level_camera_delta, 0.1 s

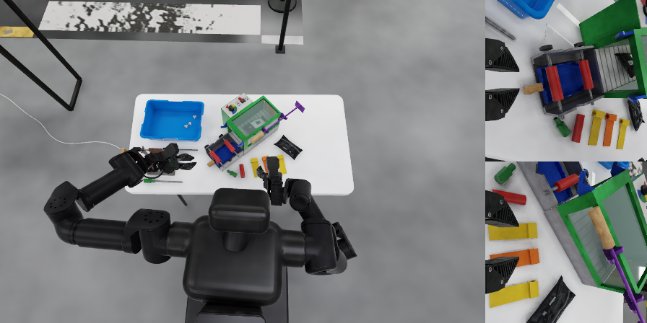R 107 1152 406, -13 75 64, 99 6 13, 41. L -250 1168 448, 54 77 34, 45 8 -89, 22. Camera 1294, 0 93 36, 100 0 0

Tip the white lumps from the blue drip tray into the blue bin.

R446541485497499505499 L464444527497516525480
